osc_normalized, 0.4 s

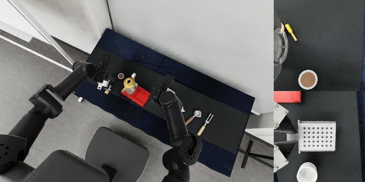R 525 -142 59, 11 -18 -98, -14 -98 16, 21. L 513 285 66, 20 10 -97, 16 -99 -7, 68. Camera 273 -83 1174, 22 12 -97, 45 -89 -1

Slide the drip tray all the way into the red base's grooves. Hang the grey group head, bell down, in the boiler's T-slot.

[-0.014, -0.011, 0.031, 0.001, 0.001, 0.105, 1.00, 0.002, -0.001, 0.001, 0.000, 0.000, 0.000, 0.35]
